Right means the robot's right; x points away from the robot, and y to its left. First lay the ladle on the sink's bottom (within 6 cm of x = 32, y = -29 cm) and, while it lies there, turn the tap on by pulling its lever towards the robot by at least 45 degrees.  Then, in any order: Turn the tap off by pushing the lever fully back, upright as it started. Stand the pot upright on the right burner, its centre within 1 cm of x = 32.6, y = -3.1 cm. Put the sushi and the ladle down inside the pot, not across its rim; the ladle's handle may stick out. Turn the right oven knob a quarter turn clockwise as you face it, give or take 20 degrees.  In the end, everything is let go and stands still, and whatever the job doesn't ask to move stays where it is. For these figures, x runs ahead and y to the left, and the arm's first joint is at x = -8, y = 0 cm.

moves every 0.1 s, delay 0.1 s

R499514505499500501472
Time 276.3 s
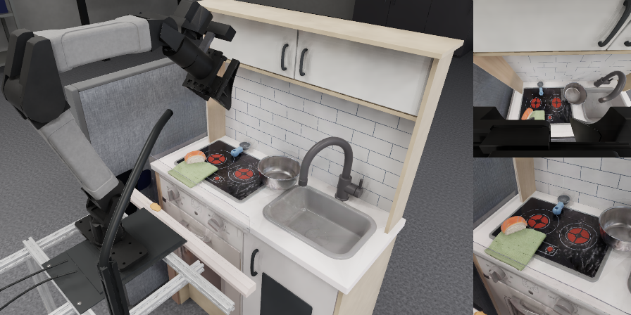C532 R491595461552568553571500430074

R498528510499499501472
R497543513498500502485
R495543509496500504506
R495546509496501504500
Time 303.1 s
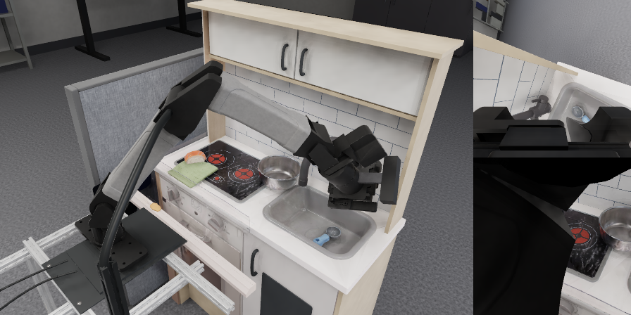C532 R568636425558569543476565427058

R509480508521523507500
R508484508521523508500
R512495516516518507500
R515504521510513507500
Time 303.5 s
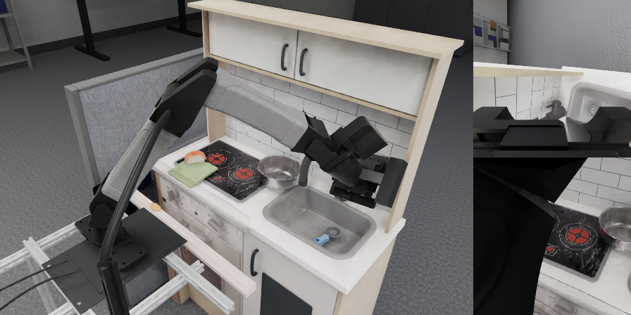C532 R572629427564564542461575447058

R514508520506509505500
R513517519503506505500
R510530513501505506500
R509541507500505508500
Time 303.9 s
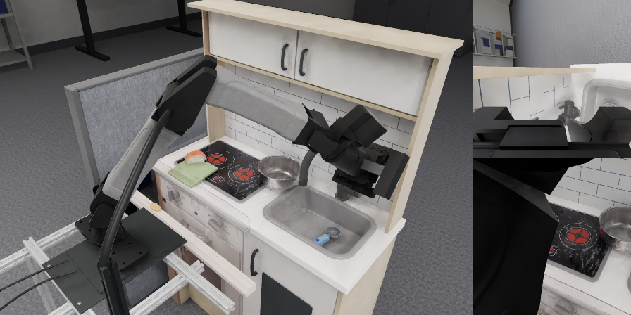C532 R576625433567561543458579454058

R506539503499504508500
R505534502499504507500
R504528502499503505500
R503527503499503505500
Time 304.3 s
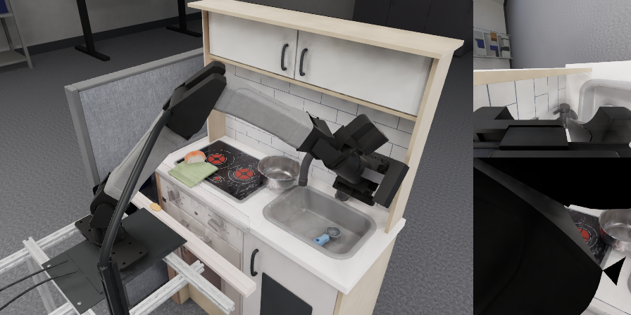C532 R577631434565563541455577454058

R503529503499502505500
R503531504499502505500
R503532504499502505500
R503529503499502505500
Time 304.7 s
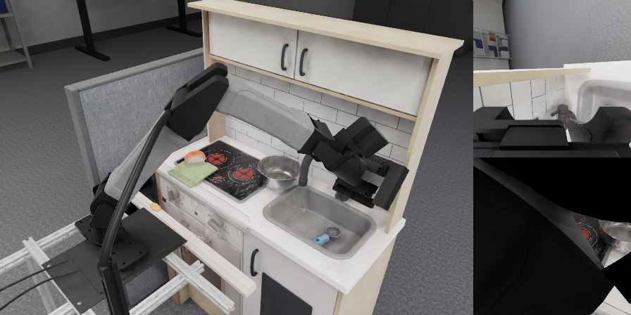C532 R577633434565564541454576454058

R502525503499502504500
R502522503499502504500
R502521503499502503500
R502521503499502503500
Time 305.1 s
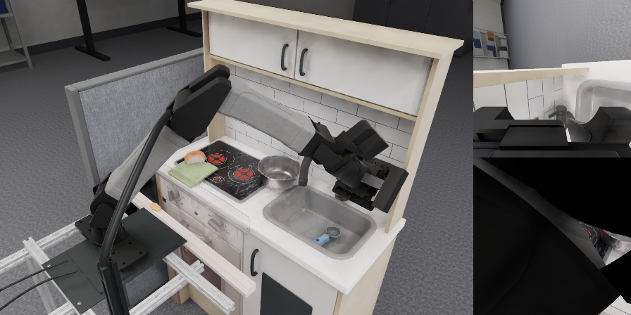C532 R577634434564565541453575454058

R502521503499502504500
R501520502500502504500
R500514501500502503500
R500505499
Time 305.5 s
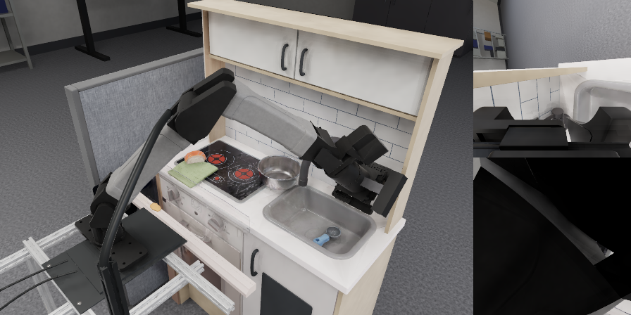C532 R578639435563567540451574454058

hold
hold
hold
hold
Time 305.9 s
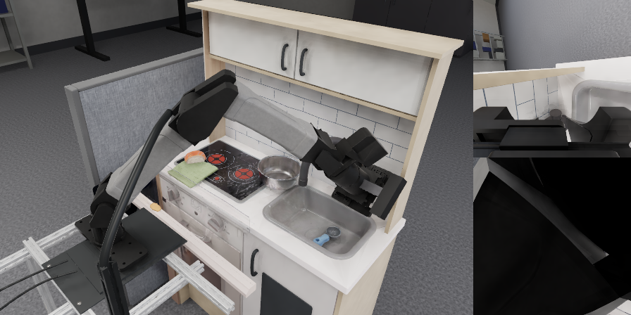C532 R578640435563567539450574454058

R496505497499501503500
R492511495497502505500
R487514491496505507500
R482516488496508509500
R476517486497511509500
R473514485498513507500
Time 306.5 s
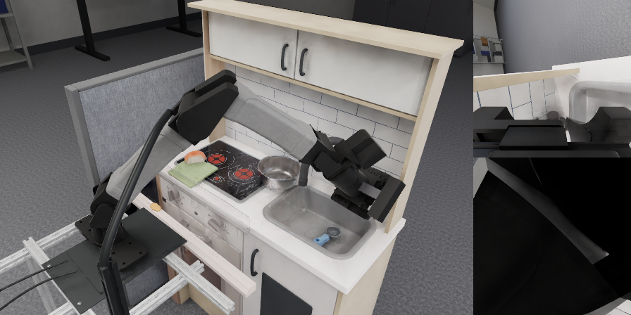C532 R578642433564568535447573456058

R471516483498514506500
R472518483498514505500
R483511484501511498500
R495499485504508489500
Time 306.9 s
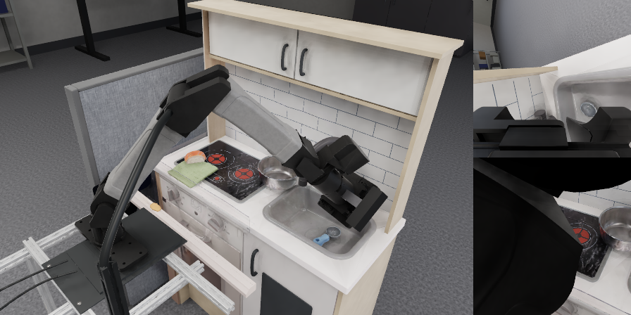C532 R571646429566571526439570463058

R503487493508501483500
R507480500510495480500
R509476504512491480500
R510473508514488480500
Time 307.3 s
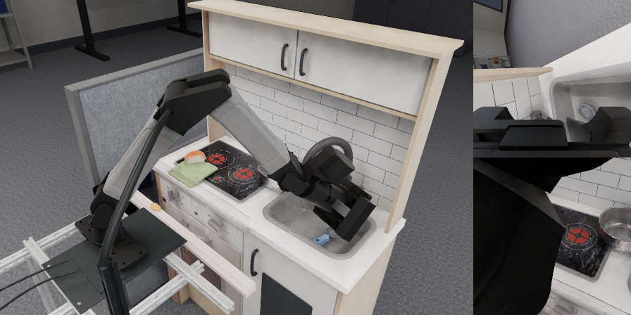C532 R571647428575560528448579468058

R509478512515485484500
R504489515515483489500
R500498512511486495500
R499495508507490497500
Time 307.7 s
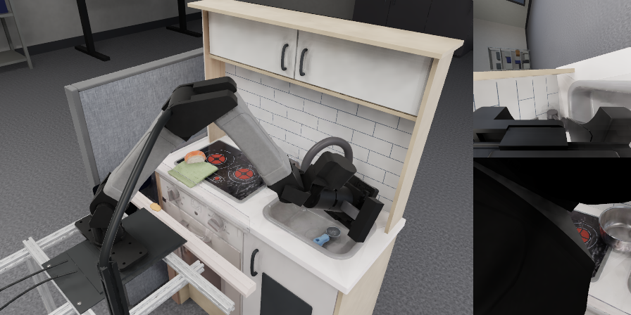C532 R575642431580544542464590475058

R500489504504493497500
R502488502503495496500
R502490500502496497500
R501493499502497498500
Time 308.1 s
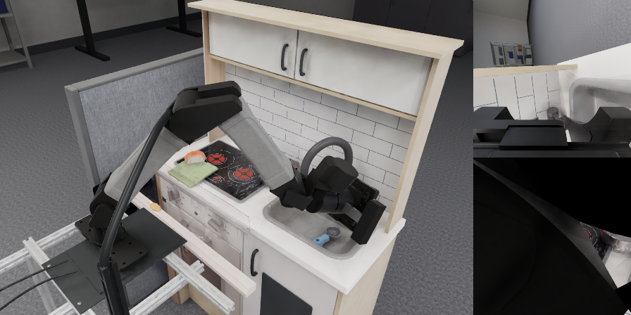C532 R575641433578541547467591476058

R500496498
R500498499
hold
hold
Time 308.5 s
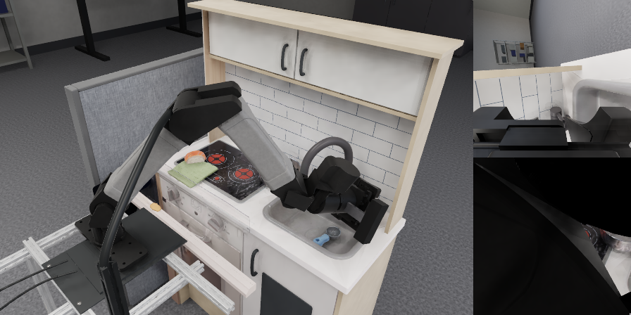C532 R575640432578539550469592477058

hold
R500502500
R500502500
R500502500
R500502500
R499502500
R500502500
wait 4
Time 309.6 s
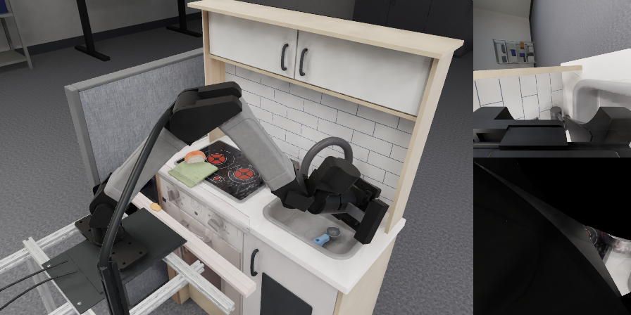C532 R575640432578539550469592477058

hold
R500496501501500499500
R501492501502500497500
R501488502503500495500
R502485502504500494500
R501486502504500494500
R500485503504500493500
R499483503505500492500
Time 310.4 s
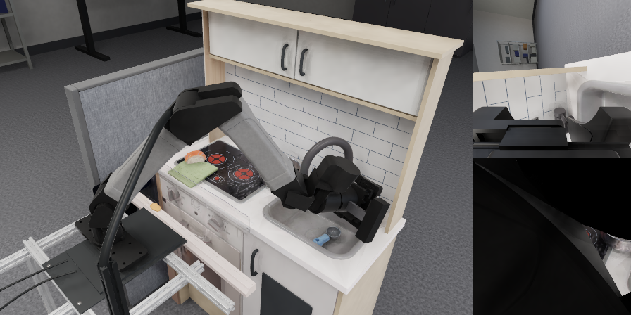C532 R576637433579535550471594480058

R498482503505500491500
R496482503506499491500
R496483503505499492500
R498483505505499493500
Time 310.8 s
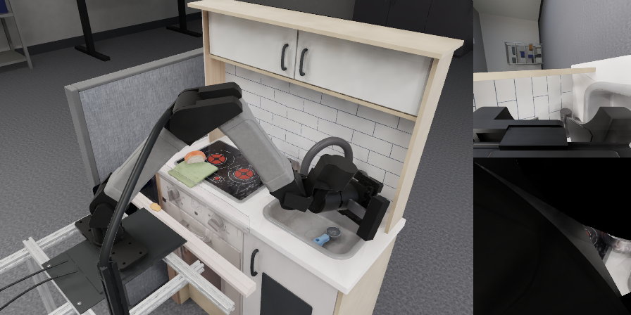C532 R577634433581529551477596483058

R500485508504499493500
R500487508504499494500
R502491508503500495500
R503493510502500496500
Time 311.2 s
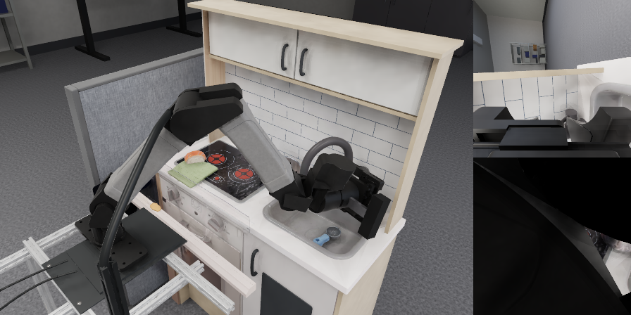C532 R578632433582524551480597486058

R505494512501500496500
R506495513500500497500
R507495514
R507495512
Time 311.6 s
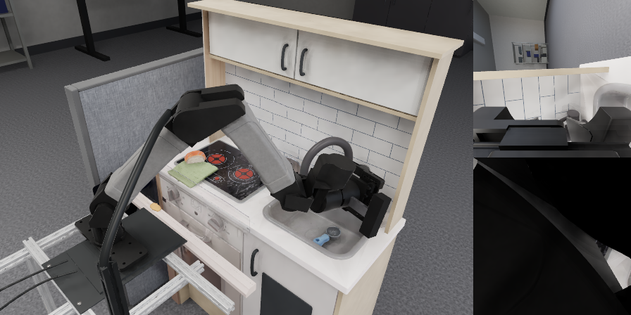C532 R579632435582523552482597487058

R505497510
R503498508
R502498507
R502498507
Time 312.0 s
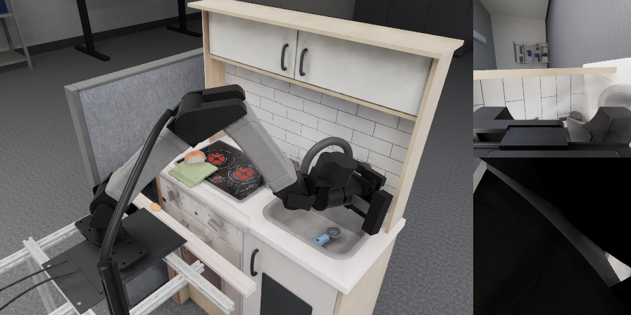C532 R580631436582522553483598487058

R502498507
R502498507
R502498506
R502498506
R496497503500499500488
R491496500500497500488
R486494495495495499500
R481490490490494498500
R478494486483494501500
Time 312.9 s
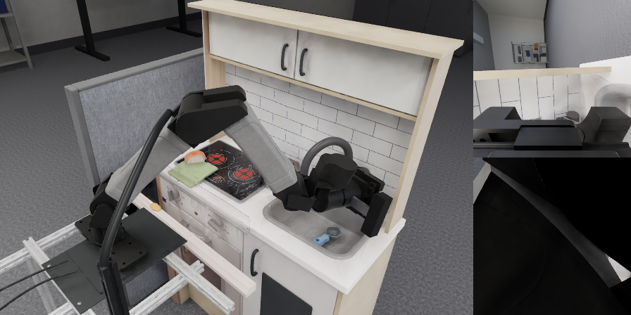C532 R579633436582524553481597485046

R476495485478493503500
R477497483474493504500
R478502481473494505500
R479506480473492504500
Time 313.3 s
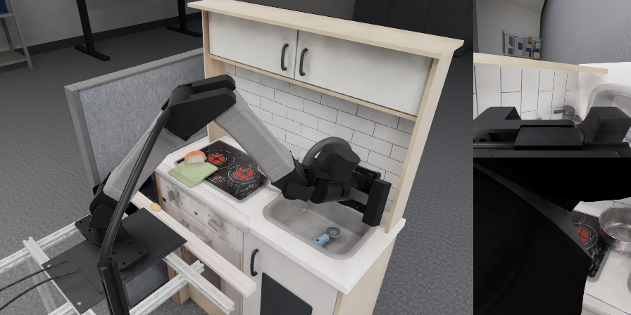C532 R575633435578534553482592466046

R481507479473490502500
R481506478474487499500
R481504477475485497500
R481503477476484496500
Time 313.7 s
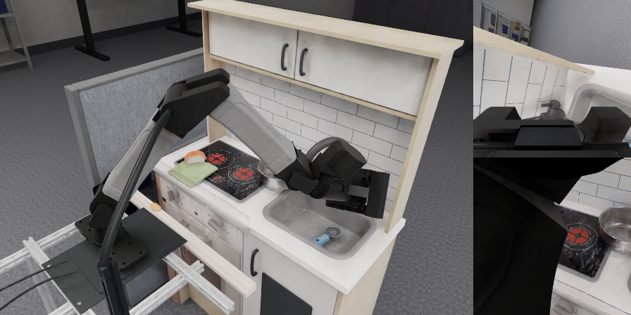C532 R571639432571549551485581444046

R481501479476482495500
R480501481477481495500
R479502483478480495500
R479503482478480496500
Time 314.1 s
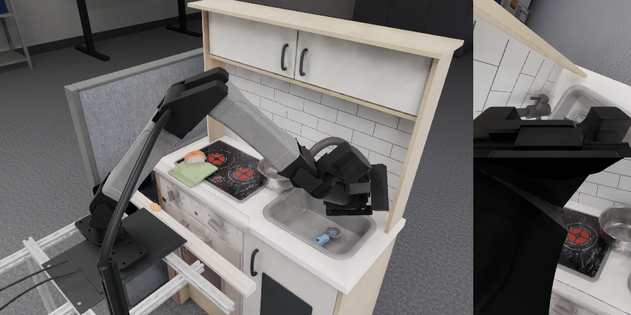C532 R567644428564558550498567426046

R478504482478480496500
R479504481478480496500
R479506481478481496500
R479507480478481496500
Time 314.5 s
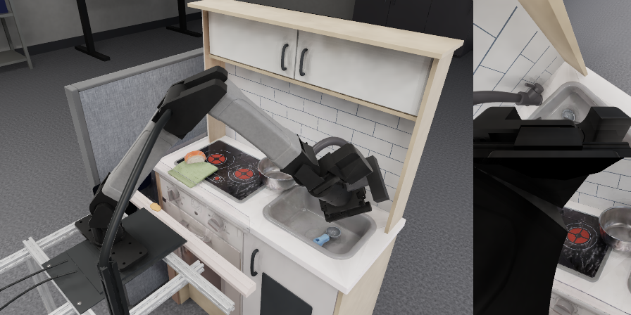C532 R563648425557565550516551416046

R481507479477481496500
R481507479477481496500
R482507479476482496500
R486502484482486497500
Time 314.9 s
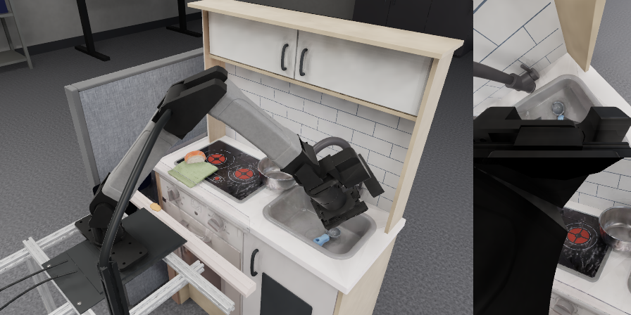C532 R559653420551573546533533412046

R485502486483487497500
R485502487485487498500
R484502487485488498500
R484501489489491499500
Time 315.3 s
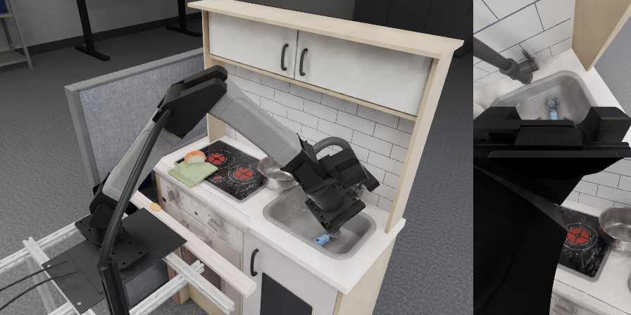C532 R558655418548577541545519413046

R483501490489492500500
R481503491490492501500
R479503491489491501500
R478504491489491501500
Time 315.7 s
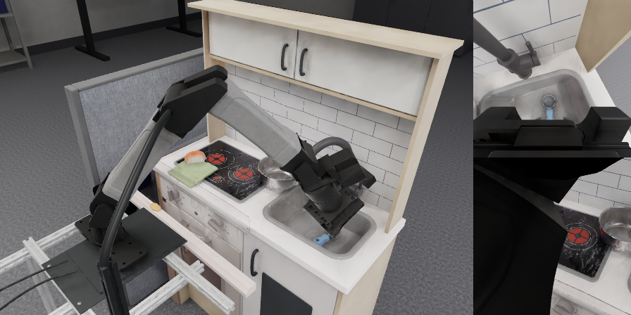C532 R557656416548579538552510415046

R479503491489492501500
R481499492492494501500
R484495493494496501500
R486493494496497501500
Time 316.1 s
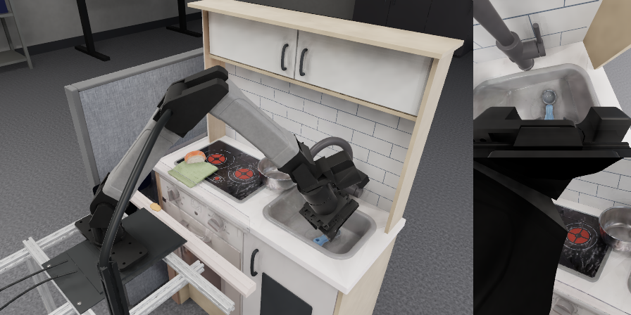C532 R555659415546582535557504418046

R486492494497498502500
R486492495498499502500
R486492495498499502500
R488493496
